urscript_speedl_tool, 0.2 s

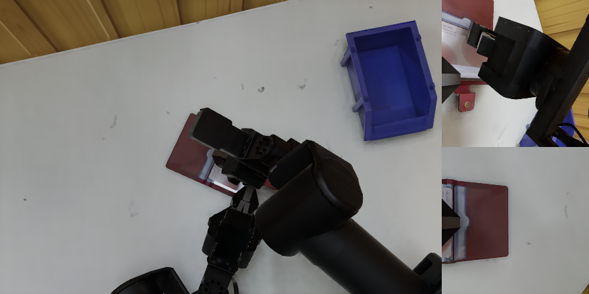R 4 924 159, -43 88 19, 41 0 91, 0. L 45 921 91, 30 53 79, 93 0 -36, 0. Camera 954, 0 98 19, 100 0 0

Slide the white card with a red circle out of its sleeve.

speedl(in_tool([-0.047, 0.007, -0.021, -0.01, 0.01, -0.01]), a=5) # right
rq_move(255) # right
speedl(in_tool([0.000, 0.000, 0.000, 0.00, 0.00, 0.00]), a=5) # left
rq_move(255) # left
